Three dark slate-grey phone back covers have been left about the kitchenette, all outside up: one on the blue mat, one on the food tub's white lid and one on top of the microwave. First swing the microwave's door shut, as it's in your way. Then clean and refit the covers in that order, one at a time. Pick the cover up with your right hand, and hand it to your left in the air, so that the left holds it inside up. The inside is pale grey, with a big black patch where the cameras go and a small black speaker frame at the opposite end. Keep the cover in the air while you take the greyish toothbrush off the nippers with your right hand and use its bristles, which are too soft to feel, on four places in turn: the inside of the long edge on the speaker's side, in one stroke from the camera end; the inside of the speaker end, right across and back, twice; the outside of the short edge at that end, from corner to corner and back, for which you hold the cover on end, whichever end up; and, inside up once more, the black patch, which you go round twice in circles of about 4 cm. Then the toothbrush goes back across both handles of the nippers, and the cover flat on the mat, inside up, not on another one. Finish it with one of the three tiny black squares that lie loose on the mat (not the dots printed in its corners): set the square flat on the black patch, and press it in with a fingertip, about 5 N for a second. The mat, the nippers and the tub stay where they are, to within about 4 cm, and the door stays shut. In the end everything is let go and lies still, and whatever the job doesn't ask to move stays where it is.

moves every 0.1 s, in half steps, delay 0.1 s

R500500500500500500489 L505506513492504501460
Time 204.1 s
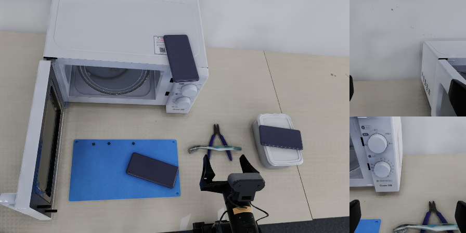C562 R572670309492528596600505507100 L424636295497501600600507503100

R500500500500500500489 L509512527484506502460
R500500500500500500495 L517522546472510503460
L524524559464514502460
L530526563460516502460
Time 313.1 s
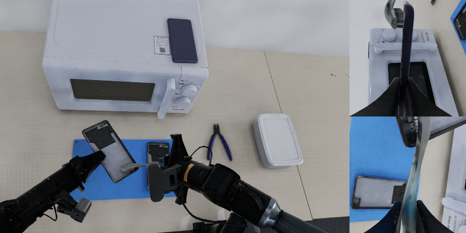C562 R531675304467586539484454587014 L494670306571518568484598490006

R522512498494506497490
R509478495
R507448495
R505436494496500498490
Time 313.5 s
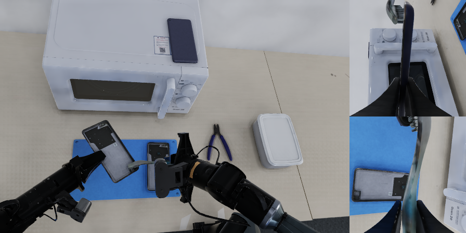C562 R534674305469586539487455588014 L494670306571518568484598490006

R494426497498498498490 L500500500476494477495
R486424499500496498490 L500500500454488455495
R482428500 L500500500443486444495
R467436505500496496490 L500500500436484437495
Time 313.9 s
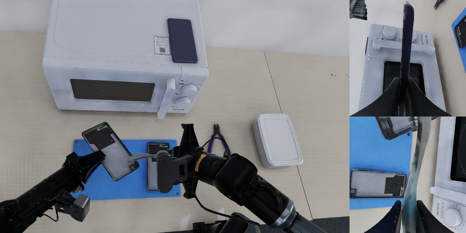C562 R533661306467585541487453587014 L494670306571518568498597476006

R457446508501496494490 L500500500434484435495
R453454511501496494490 L500498498436486437495
R471474507 L500498498458490458495
R473488507499498494490 L502498498462492462495
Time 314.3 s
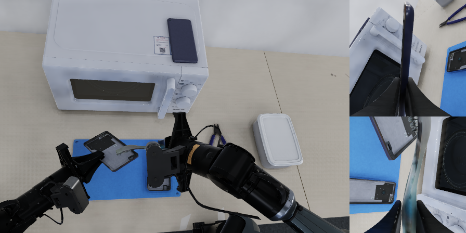C562 R525651307466585541484451586014 L494670306571518568532578446006

R471492507501498494490 L502498498462492460495
R469492507 L502498498458490458495
R471494507 L502496498464492462495
R477496506498498496490 L502496498471494469495
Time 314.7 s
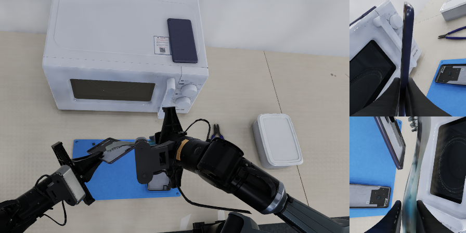C562 R520649308467584542482451585014 L494670306571519568550556434006

R485498505 L502498498478496478495
R487500505 L502496498473494473495
R486502503500498496490 L502496498465492464495
R484502502 L502496498458490458495
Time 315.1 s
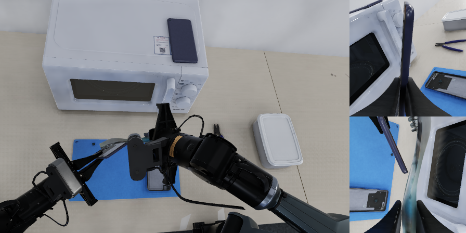C562 R517648309467584542482450585014 L494671306571519568560536429006

R483502504 L502496498455490453495
R485500505 L502496498467492465495
R492500503 L502494498482496480495
R494500501 L502494498495498491495
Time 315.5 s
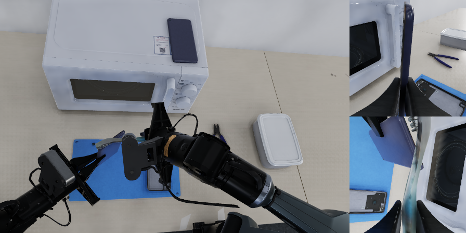C562 R515648310467585542481450585014 L494671306571519568568506427006

R496500502 L502496498
L502496498
L502494500
hold
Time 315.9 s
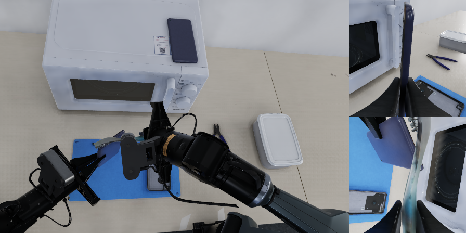C562 R515648310467584542481450585014 L494670306571518568569504428006

hold
hold
hold
hold
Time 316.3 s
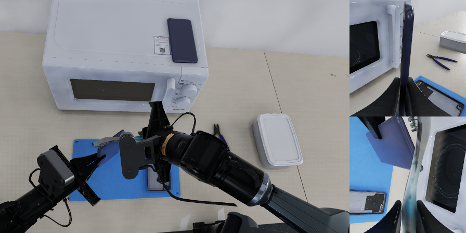C562 R514648310467585542481450585014 L494670306571518568569504428006

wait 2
R498514500
R494528499498498500490
R492534499
R492534499
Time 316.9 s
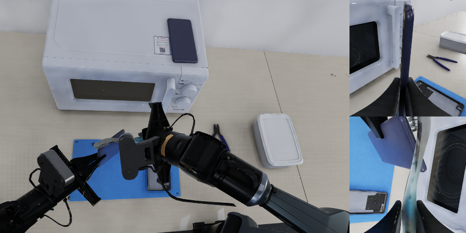C562 R515649310468585542480451585014 L494670306571518568569504428006

R498524502
R505514507500502502490
R524510519500510502490
R542510526498516502490
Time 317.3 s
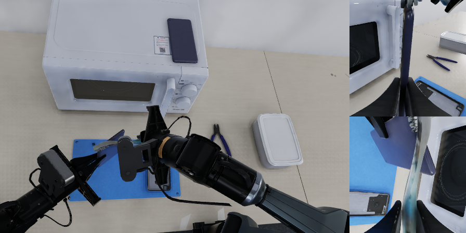C562 R515653310469586541480452585014 L494670306571518568569504428006

R555508532498520502490
R557506532498522502490
R546506525498518502490
R537506516498514502490
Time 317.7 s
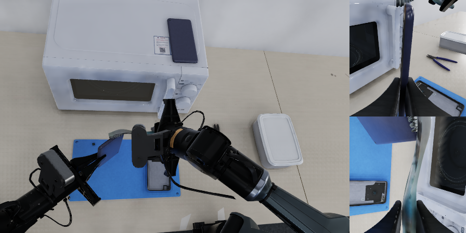C562 R523654316474586544490452587014 L494670306571518568569504428006

R521506506500508502490
R512504499
R495502491500496504490
R484500484500492504490
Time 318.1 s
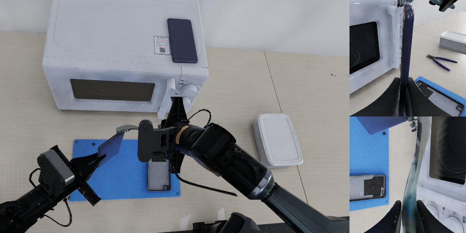C562 R526655318477586545494453588014 L494670306571518568569504428006

R464498474500484504490
R449496467502478504490
R441494464502476504490
R437492465502478504490
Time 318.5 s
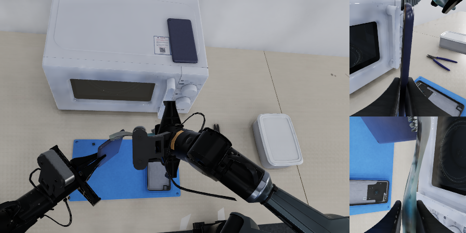C562 R521655314473586543487453587014 L494670306571518568569504428006

R454492477502484504490
R469494487502490504490
R486478497 L500500500531508531495
R494462499 L500500500562516563495
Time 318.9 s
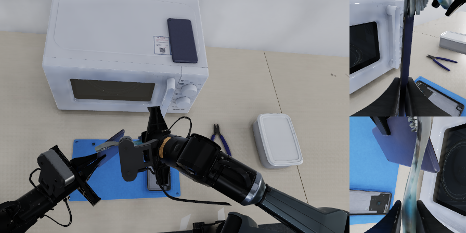C562 R515654310469586540479453586014 L494670306571518568569504428006

R499478508500502502490 L500500500588520587495
R503504514 L498502500595522594495
R504536521494506497490 L498504500597522596495
R504554524492508499490 L498504500597522598495
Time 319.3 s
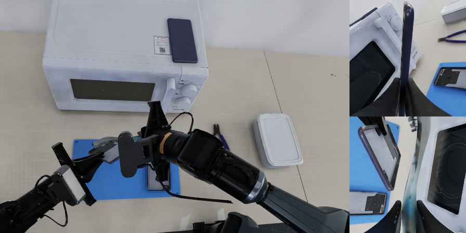C562 R514651312469586541481452585014 L494670306571517568545564438006

R503574526492510499490 L498504500597522598495
R501584526492508499490 L498506500597522598495
R500588520494508501490 L498506500564516567495
R500590516494508501490 L496506502531508535495
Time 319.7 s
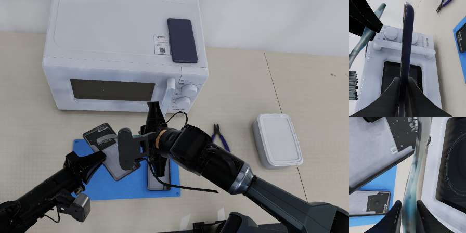C562 R515662316473588539483456588014 L495669305571517568494598481006

R497568510496506504490 L496506502509502513495
R495546506 L498506500
R480520502502498504490 L498506500
R466506499502494504490 L498506500
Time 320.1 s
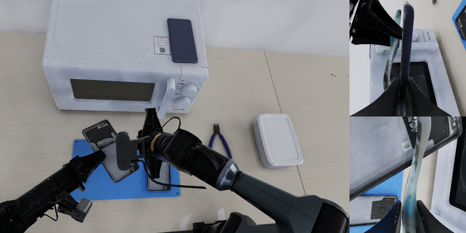C562 R515673317474589537486458590014 L494670306571517569485598491006

R459498508502494502490 L498506500
R454492517 L498504498
R463492530502502504490
R476496536500506502490
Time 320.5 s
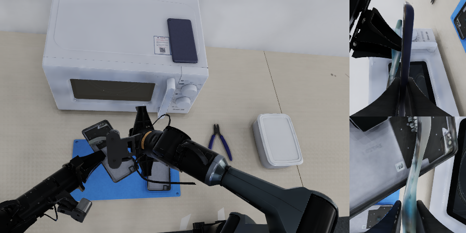C562 R509673318473589537484458589014 L494670306570518569484598490006

R498502538500510502490
R514504538498512502490
R532508525498514500490
R539508516498512502490
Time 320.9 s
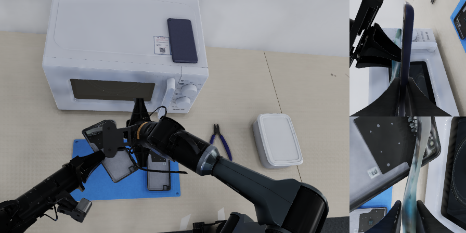C562 R508673324475589538488458590014 L494670306570518569484598490006

R544508498498508502490
R548506483
R533502469500498502490
R520498464502494504490
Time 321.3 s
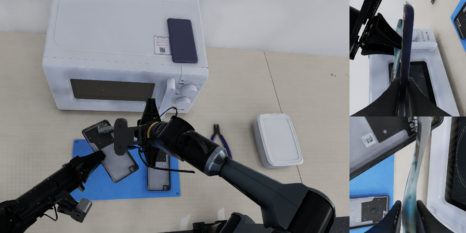C562 R515675325478590538491459591014 L494670306570518569484598490006

R500494464504490504490
R486492462503488506490
R469490473503488506490
R459490486503488506490
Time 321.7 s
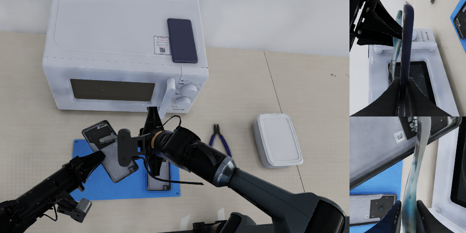C562 R516674318475589537487459590014 L494670306570518569484598490006

R455490503504492504490
R452488517504496504490
R463492530502502504490
R474496538500506502490
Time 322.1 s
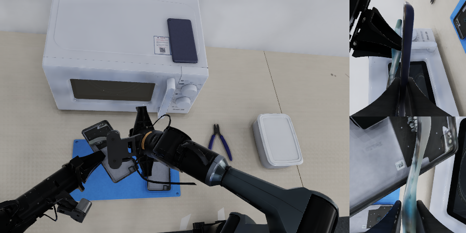C562 R510673318473589537484458589014 L494670306570518569484598490006

R496500538500510502490
R514504536498512500490
R534508526498514500490
R543508516498512500490
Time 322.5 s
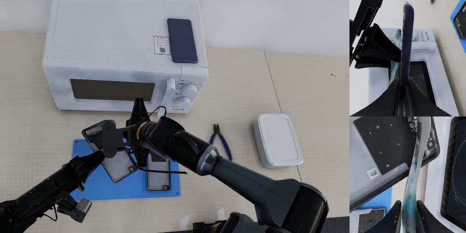C562 R508673324474589538488458590014 L494670306570518569484598490006

R547508497498508500490
R548508483
R535502469500500504490
R524500462500496504490
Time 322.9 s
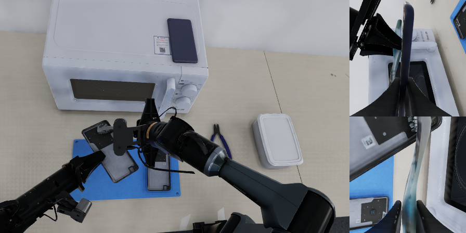C562 R515675324478590539491459591014 L494670306570518569484598490006

R502496462502490504490
R486494464502486504490
R468490475501486506490
R460490482501488506490
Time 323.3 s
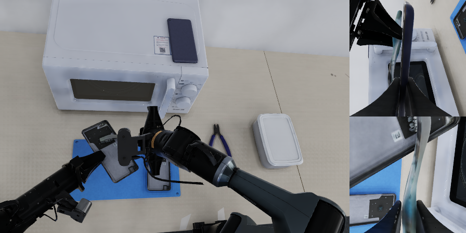C562 R516674319476589538487458590014 L494670306570518569484598490006

R454490499501492506490
R450490513502496504490
R464480520
R478472520500504504490
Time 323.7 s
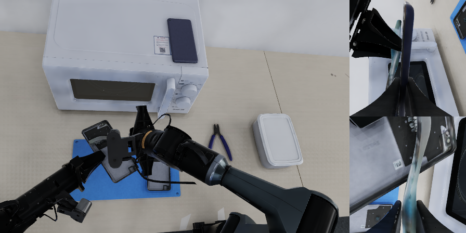C562 R509673319473589537483457589014 L494670306570518569484598490006

R493474513
R501478506
R508482503
R508482501498502502490
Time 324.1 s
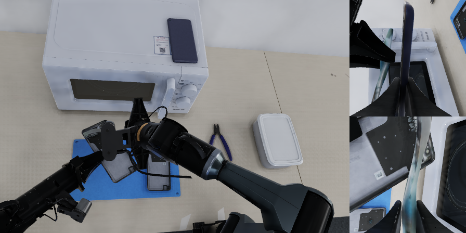C562 R507668321472588539485456589014 L494670306570518569484598490006

R508482501
R508478501498504504490
R508476501
R508476501
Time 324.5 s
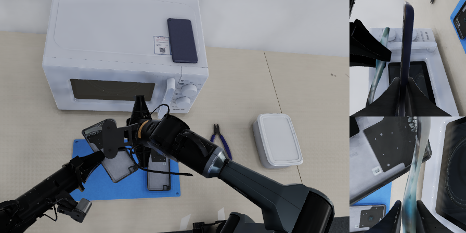C562 R508667322473589538485457589014 L494670306570518569484598490006

R506482501
R504486498
R504490498
R504490498
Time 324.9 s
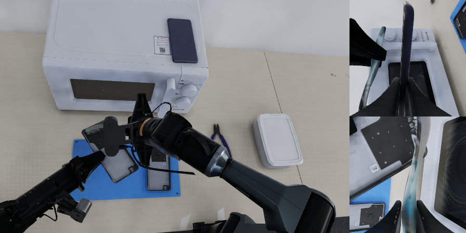C562 R508665322473589538486458590014 L494670306570518569484598490006

R502490498
R502492498
R502494500
R502496500
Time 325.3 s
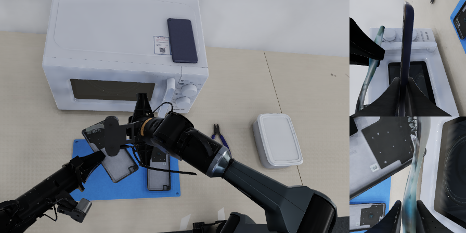C562 R508664322472588538487458590014 L494670306570518569484598490006

hold
hold
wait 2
R516502504496502500490 L510512503498508504495
R531504507494504499490 L519526506497514510495
